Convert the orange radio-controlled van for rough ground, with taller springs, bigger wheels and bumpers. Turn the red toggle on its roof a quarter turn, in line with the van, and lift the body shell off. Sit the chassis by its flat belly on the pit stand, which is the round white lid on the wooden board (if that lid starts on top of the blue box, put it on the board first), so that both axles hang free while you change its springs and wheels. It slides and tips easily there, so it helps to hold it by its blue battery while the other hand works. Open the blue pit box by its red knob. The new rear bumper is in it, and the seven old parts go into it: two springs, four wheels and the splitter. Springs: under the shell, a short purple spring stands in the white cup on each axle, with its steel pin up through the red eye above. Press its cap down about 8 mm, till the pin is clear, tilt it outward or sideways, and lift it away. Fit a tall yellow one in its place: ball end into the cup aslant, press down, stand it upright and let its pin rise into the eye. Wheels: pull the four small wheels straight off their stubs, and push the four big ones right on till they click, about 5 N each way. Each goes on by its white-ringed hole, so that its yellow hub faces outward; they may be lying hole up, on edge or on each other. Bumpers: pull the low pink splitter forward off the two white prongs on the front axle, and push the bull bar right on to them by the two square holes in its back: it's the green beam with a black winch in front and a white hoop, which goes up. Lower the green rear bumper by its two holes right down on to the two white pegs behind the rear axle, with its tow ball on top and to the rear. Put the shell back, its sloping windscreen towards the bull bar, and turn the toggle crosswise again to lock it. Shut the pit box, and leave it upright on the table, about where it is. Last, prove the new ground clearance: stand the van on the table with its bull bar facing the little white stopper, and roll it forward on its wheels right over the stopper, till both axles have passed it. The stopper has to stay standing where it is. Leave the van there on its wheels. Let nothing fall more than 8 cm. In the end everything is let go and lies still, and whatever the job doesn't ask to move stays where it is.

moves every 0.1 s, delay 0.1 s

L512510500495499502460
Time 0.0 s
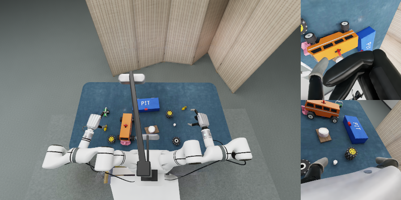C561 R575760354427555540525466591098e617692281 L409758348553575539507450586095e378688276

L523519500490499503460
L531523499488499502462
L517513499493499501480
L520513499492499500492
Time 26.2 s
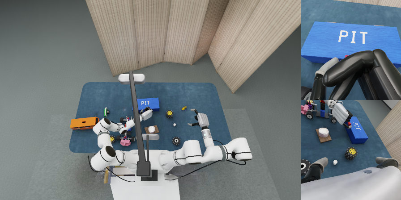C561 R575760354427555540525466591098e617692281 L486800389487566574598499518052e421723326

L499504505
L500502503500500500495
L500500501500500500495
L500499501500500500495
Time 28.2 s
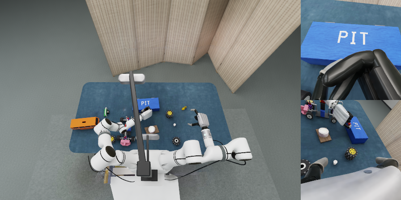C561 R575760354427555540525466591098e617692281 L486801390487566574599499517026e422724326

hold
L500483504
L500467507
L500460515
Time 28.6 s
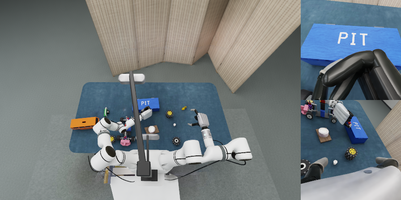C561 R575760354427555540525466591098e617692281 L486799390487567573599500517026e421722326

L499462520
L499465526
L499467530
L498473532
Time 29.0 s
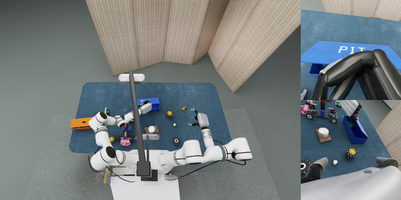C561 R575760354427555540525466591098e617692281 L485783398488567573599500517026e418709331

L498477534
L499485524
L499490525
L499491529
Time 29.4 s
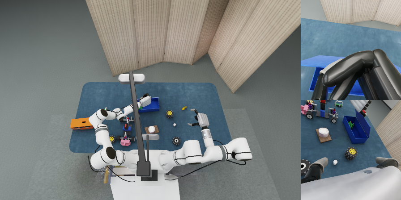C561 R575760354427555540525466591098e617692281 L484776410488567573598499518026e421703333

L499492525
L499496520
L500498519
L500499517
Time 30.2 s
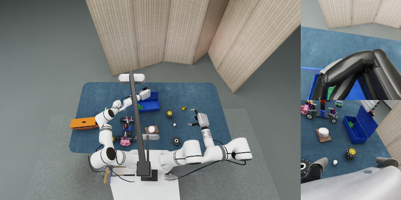C561 R575760354427555540525466591098e617692281 L483774424487567573598499518026e430707335

L501501508
L501501507
L501501507
L501501505
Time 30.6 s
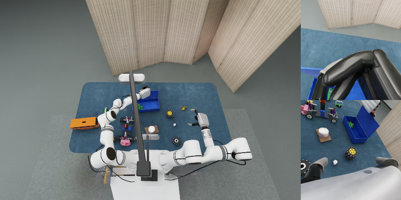C561 R575760354427555540525466591098e617692281 L482774427487567573598499518026e432710334

L502500502
hold
L502500499500500500528
L502500499500500500528
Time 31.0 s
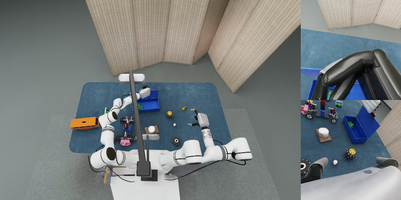C561 R575760354427555540525466591098e617692281 L482775428487566574598499518026e434712334

L502499500500500500514
hold
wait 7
L501491488499500499500
L502482477
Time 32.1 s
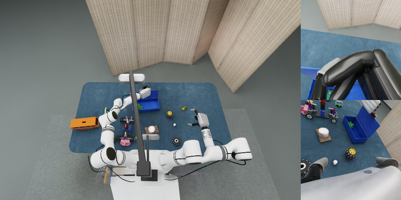C561 R575760354427555540525466591098e617692281 L483774427487566574598500517042e432710334

L493485473492496491500
L483495473487493486500
L477499476487493486505
L479498477488493486505
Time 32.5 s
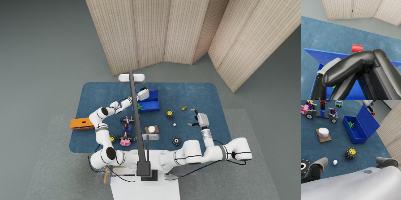C561 R575760354427555540525466591098e617692281 L480770418491573567597492522042e422699334

L478498478488493486500
L479499477487493486500
L478498478488493487500
L478499478488493486500
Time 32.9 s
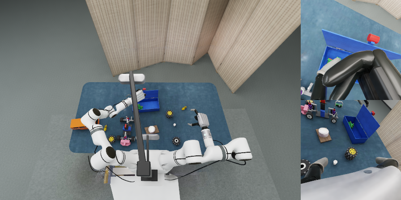C561 R575760354427555540525466591098e617692281 L471769408502586551590477536043e411695330

L478499478488493486500
L478499478488493487500
L478499478487493487500
L477500477487493486500
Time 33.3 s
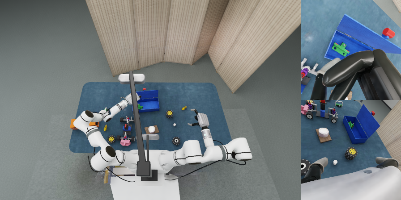C561 R575760354427555540525466591098e617692281 L464768398517592535580467549043e403693325

L477500477488493487500
L477500477488493487500
L478499477488493487500
L477500477488493487500
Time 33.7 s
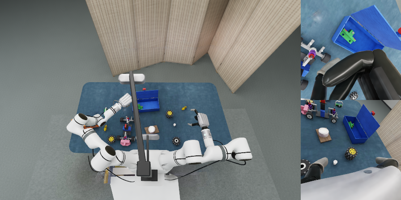C561 R575760354427555540525466591098e617692281 L455767389533592521567462563043e396690319

L478500477488493487500
L477500477488493488500
L478501476488494487500
L478502477488494487500
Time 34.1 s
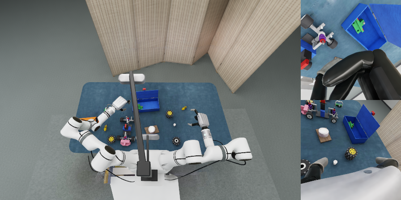C561 R575760354427555540525466591098e617692281 L448767381547588510554462575043e392688313

L479505477488493488500
L480507477488493488500
L482512476488493487500
L482516476488493487500
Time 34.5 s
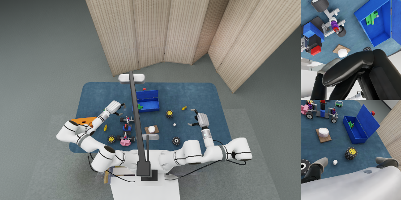C561 R575760354427555540525466591098e617692281 L439768371565576500538468587043e387690307

L486522475487493487500
L487526476488494487500
L491531478489495488500
L494534480490495490500
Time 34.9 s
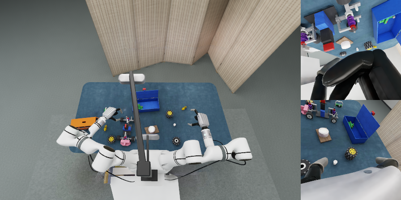C561 R575760354427555540525466591098e617692281 L434777362579561495523478595043e385697303

L498529483492496492500
L498530484492496492500
L498531484492496491500
L498531483492496492500
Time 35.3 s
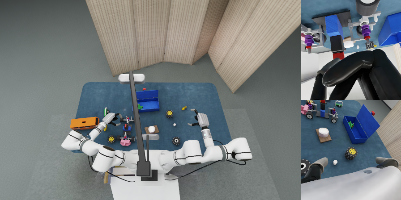C561 R575760354427555540525466591098e617692281 L432789356587549494514487598044e386709300

L499519489495498495500
L499515491497498496500
L499515491497498495500
L500517489496498496500
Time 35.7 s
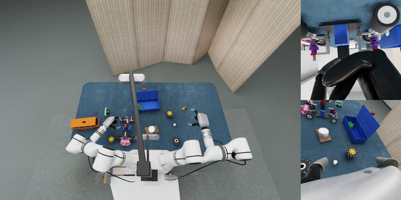C561 R575760354427555540525466591098e617692281 L431796353590542494510492599044e388718297

L500513492497499497500
L500510494497499497500
L500509494498499498500
L501508494498499498500
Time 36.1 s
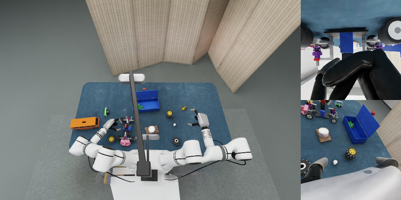C561 R575760354427555540525466591098e617692281 L431802350593537495507497600044e391724295

L501508494498499497500
L500507494498499497500
L500507494
L501504496
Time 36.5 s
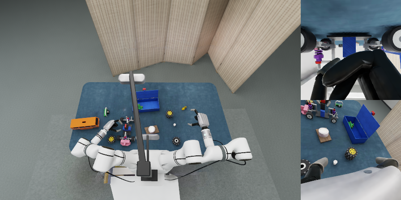C561 R575760354427555540525466591098e617692281 L430805348594534496505499600044e392727293

L502501497
L501500497
L501501498
L500501498
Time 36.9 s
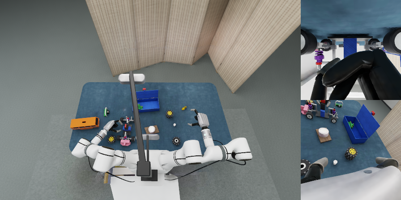C561 R575760354427555540525466591098e617692281 L431805348594534495505499600044e392728293

L501501498
L501500498
hold
hold
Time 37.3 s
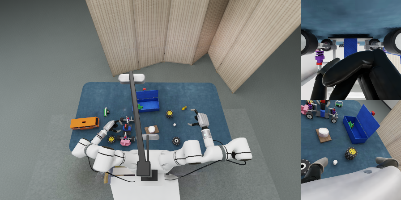C561 R575760354427555540525466591098e617692281 L431805348594534495505499600044e393728293

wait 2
L506503499499500500500
L510506499
L511507500
L510505502
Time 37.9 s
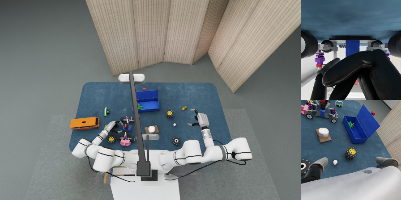C561 R575760354427555540525466591098e617692281 L433807347594534495506500600044e393729293

L506502502
L504502502
L505503502
L507504501
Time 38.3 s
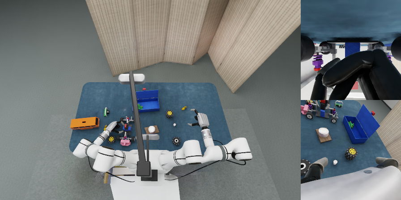C561 R575760354427555540525466591098e617692281 L436808347594533495506500600044e394730293

L507504501
L506503502
L503502502500500500460
L501501502500500500460
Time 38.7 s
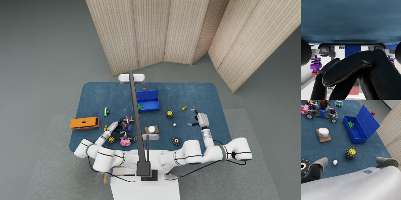C561 R575760354427555540525466591098e617692281 L438810346594533495506500600036e395731293

L500500502500500500476
L500500501500500500476
L500500501500500500476
hold
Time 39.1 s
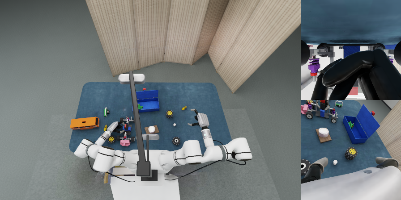C561 R575760354427555540525466591098e617692281 L438810347594533495506500600029e394731293

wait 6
L500491501
L500482501
L502476501
L504475501
L518480501
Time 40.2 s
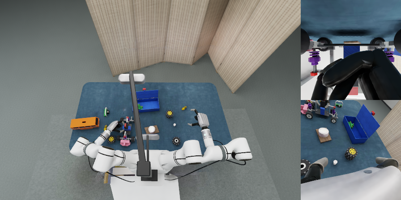C561 R575760354427555540525466591098e617692281 L438805347594534494506501600029e391725295

L530485502501498499490
L535487501501498498490
L534488501500497498490
L534490502501497498490
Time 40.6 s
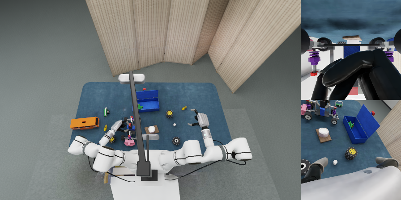C561 R575760354427555540525466591098e617692281 L450800346594535496504501600029e389721296

L536490501501498497490
L537491500500498498490
L537491501500497498490
L537490501500497497490
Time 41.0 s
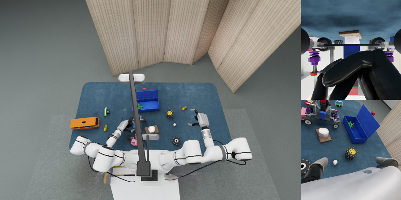C561 R575760354427555540525466591098e617692281 L462799346593536498502501600029e391724296

L536490501501497498490
L536491500501497498490
L536490501501497497490
L532492502501497498490
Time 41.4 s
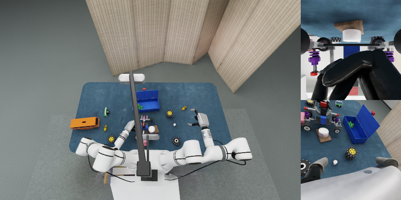C561 R575760354427555540525466591098e617692281 L479797345594535500499501600029e396731296

L527493502501497498490
L523494502
L518494502
L514494503
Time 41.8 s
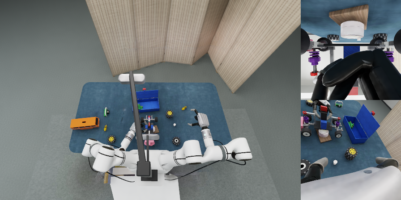C561 R575760354427555540525466591098e617692281 L489796345594534502497501600029e402737295

L510495503501498499490
L506498503
L503502502
L500504503
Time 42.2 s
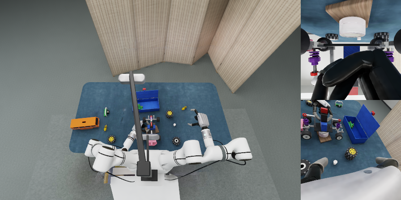C561 R575760354427555540525466591098e617692281 L493796345594534503496501600029e405740295

L501503502
L502504501
L502503500
hold
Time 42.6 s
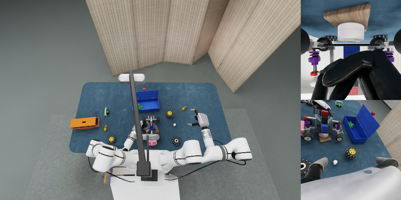C561 R575760354427555540525466591098e617692281 L493799346594534504495501600029e406741295

L501498500
L501497500
L501497501
L500496501
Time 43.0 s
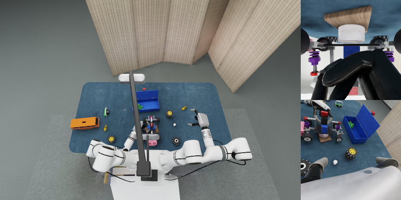C561 R575760354427555540525466591098e617692281 L494800346594534504496501600029e407741295

L500496501
L500497501
L499499501
hold
hold
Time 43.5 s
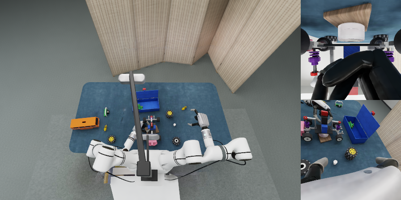C561 R575760354427555540525466591098e617692281 L494799346594533504495500600029e407742295

hold
L500503500
L500506500
L501507499500500499490
L501507499
L501505498
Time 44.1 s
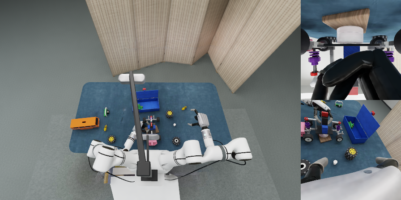C561 R575760354427555540525466591098e617692281 L493801346595532505495500600029e408742294

L501503498
L501503498
L501503498
L501503498
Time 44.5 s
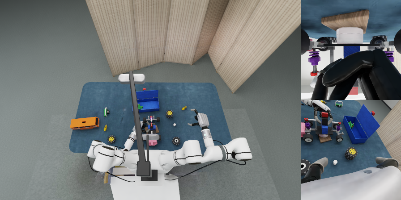C561 R575760354427555540525466591098e617693281 L494801346595532505495499600029e408743294

L500503498
L500502498
L500502498
L500502498
L500502499
L500502499
L500502499
L500502499
L500502499
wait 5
R488509503498499498468
R477518506495497496468
R470520507494496497489
R471520508494497496500
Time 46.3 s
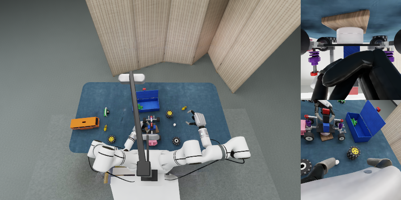C561 R570765356429560536520469593066e616695284 L494801346595532505495499600029e408743294

R470521508494497497500
R470520507495497498500
R471520507494497497500
R470521508494497497500
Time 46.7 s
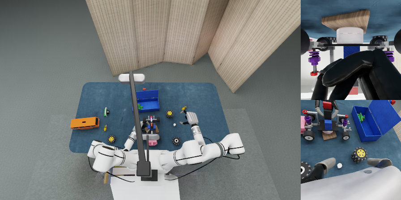C561 R560773358432567529515474595066e615701289 L494801346595532505495499600030e408743294

R470520508494497497500
R470521507494497497500
R469520507494497497500
R470521507494497496500
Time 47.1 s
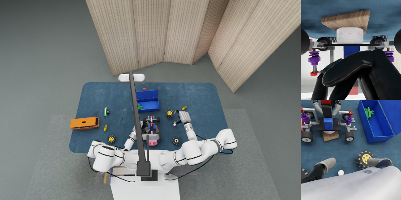C561 R549781362436574521509481598066e611708298 L494801346595532505495499600030e408743294

R471521507494497496500
R471521507494498496500
R471520507495498497500
R471520507495497497500
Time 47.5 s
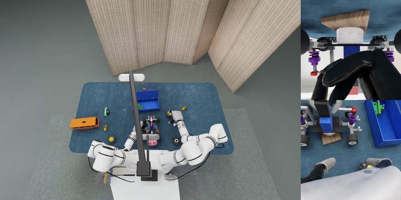C561 R536791365441580510503489599066e602716309 L494801346595532505495499600030e408743294

R471522508494497496500
R471521507494497496500
R474520505495498497500
R479518503496498497500
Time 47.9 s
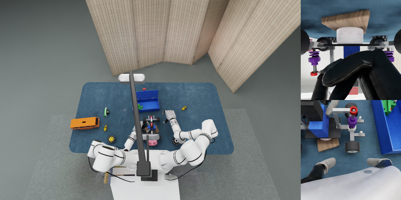C561 R525799368446584502499497600066e593721317 L494801346595532505495499600030e408743294

R483515502497498498500
R486511502
R492507501499500499500
R494507500
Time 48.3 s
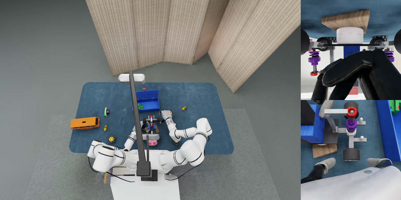C561 R519805369448585499497500600066e586724321 L494801346595532505495499600030e408743294

R495507501
R495508500
R494507499
R495507499
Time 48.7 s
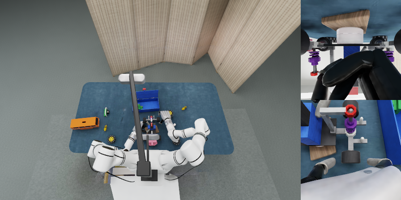C561 R518807369449586498497500600066e584726321 L494801346595532505495499600030e408743294

R495506499
R496505499
R496503499500499500460
R498502499500499500460
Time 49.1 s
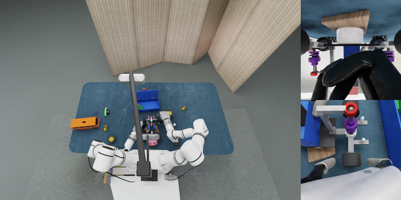C561 R516810369449586498497500600054e582728321 L494801346595532505495499600030e408743294

R499501500500500500463
R499500500499500500463
R499500499499500500463
hold
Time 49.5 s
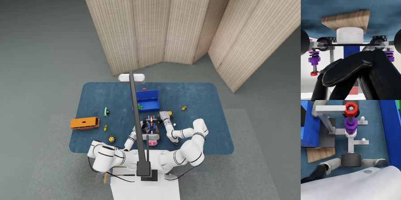C561 R516810369449586498497501600042e582728321 L494801346595532505495499600030e408743294

hold
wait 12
R504500500
R508500500
R512501501
